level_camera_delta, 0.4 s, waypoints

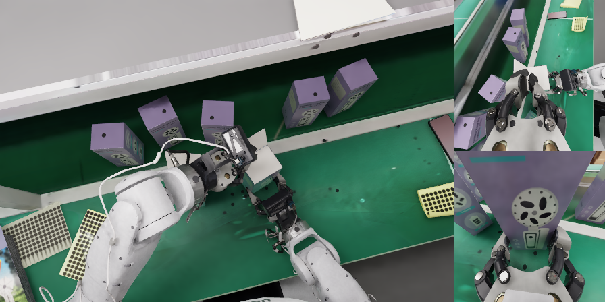R 92 863 135, -51 16 84, 85 0 52, 80. L 48 651 158, 75 48 47, 47 12 -87, 0. Camera 921, 0 97 25, 100 0 0

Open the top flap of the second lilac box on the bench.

R500501499499499500520 L501499499500500500500
